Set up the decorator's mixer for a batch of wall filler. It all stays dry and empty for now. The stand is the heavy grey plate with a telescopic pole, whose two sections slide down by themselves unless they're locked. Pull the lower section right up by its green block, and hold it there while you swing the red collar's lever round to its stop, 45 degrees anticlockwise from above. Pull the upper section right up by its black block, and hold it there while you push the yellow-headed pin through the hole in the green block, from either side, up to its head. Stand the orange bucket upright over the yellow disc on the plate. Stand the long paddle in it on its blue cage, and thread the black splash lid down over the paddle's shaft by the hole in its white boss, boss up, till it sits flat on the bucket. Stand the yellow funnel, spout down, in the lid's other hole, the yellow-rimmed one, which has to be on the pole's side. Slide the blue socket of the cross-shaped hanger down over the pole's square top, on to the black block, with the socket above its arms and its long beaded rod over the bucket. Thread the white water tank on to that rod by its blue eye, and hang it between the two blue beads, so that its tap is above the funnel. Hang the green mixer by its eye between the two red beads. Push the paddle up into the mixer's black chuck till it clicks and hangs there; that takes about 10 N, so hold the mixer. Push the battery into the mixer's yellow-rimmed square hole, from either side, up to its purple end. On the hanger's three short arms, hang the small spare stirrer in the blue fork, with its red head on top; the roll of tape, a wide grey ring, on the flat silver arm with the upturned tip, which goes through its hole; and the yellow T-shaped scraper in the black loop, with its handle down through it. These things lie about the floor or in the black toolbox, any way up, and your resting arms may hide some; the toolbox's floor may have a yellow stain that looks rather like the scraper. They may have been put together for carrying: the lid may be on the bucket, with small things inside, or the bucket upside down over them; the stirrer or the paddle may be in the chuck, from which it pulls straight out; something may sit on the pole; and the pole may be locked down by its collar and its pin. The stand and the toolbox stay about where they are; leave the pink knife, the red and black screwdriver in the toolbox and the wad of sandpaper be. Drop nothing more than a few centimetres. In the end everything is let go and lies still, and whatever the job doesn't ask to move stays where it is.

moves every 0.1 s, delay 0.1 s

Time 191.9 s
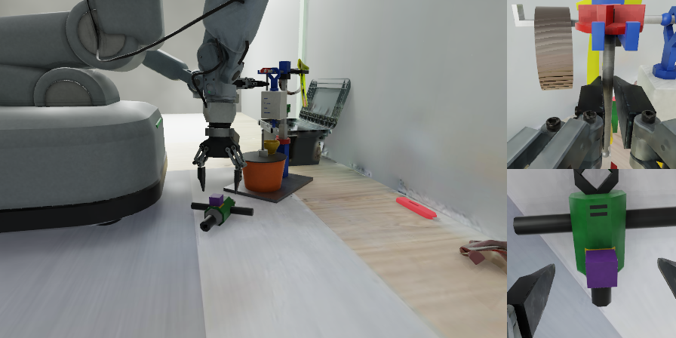C516 R481566421498599486597498474081e509427372 L514500513584501446446499416016e370459559

R497531493498500500494e507512526 L500500500500500500505
R499523494499500500494 L493500504
R498517495 L486500509
R498509498500500501460e508499519 L478500514
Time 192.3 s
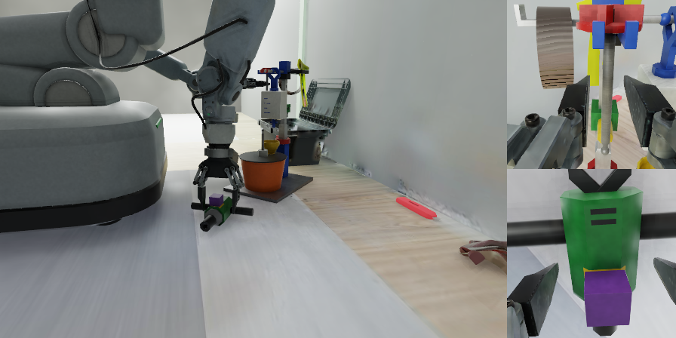C516 R480577419498599485597498474075e511432379 L512500514584501446446499416026e368458559

R498503500500500500460e512494524 L473499516e480485497
R501500499499499500460 L475500514e481488493
R500500498499500500460 L481499513
R499500500500501500460 L490498507
